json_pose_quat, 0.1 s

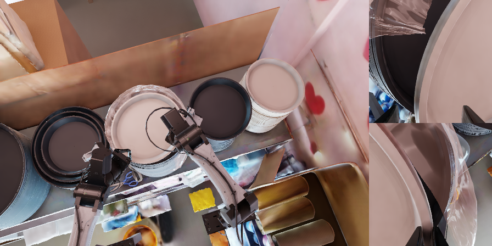R 323 -140 492, 24 7 -97, -66 -72 -22, 9. L 318 66 492, 47 -39 -79, 42 -69 59, 49. Camera 95 -90 1545, 26 -8 -96, -29 -96 0
{"right": {"position": [0.323, -0.140, 0.492], "rotation": [0.078, -0.921, 0.369, -0.100], "gripper": 0.009}, "left": {"position": [0.318, 0.066, 0.492], "rotation": [0.270, 0.903, 0.285, 0.174], "gripper": 0.049}}

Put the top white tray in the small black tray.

{"right": {"gripper": 0.000}, "left": {"position": [0.317, 0.066, 0.485], "rotation": [0.266, 0.904, 0.286, 0.173], "gripper": 0.050}}
